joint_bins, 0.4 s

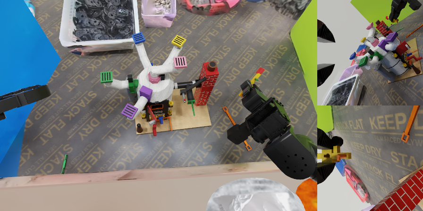R joints -57 -74 72 -125 65 18 57, 552 -310 165, 84 -11 -54, 39 81 44, 22. L joints 52 83 82 -111 -34 -58 -14, 418 279 373, 61 -66 -44, 34 72 -61, 38. Camera 146 3 873, 42 0 -91, 0 -100 0

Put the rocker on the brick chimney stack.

147 123 147 96 221 154 147 0 128 128 128 128 128 128 128 105
